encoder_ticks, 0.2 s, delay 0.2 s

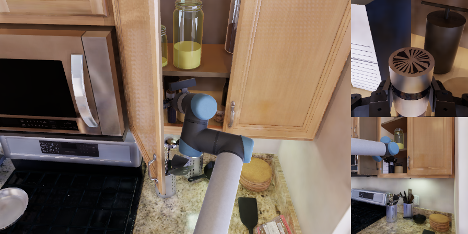R joints -196 -75 66 -135 -52 -24, 766 80 620, 78 42 -47, 47 -88 0, 36. Camera -120 -1 1214, 79 6 -60, 7 -100 0
-181,1194,2799,512,1456,1776,36

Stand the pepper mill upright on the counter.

-193,1176,2787,544,1465,1767,0
